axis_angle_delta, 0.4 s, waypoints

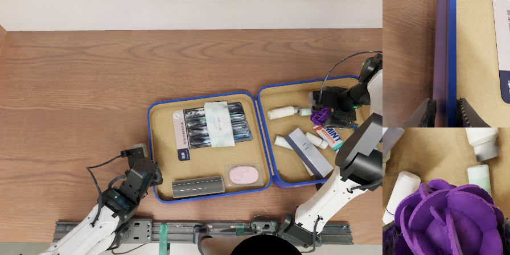R 359 -395 99, 0 21 -98, 100 -9 -2, 78. L 206 160 44, 64 -16 -75, 14 -94 32, 15. Camera 18 16 914, 34 2 -94, 1 -100 -2

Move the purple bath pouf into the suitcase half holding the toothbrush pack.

right position: -0.6 15.3 5.0; rotation: 0.37 -0.10 -0.92 2.5; gripper: 7.1
left position: 0.0 0.0 0.0; rotation: 0.70 -0.32 -0.64 0.1; gripper: 0.8
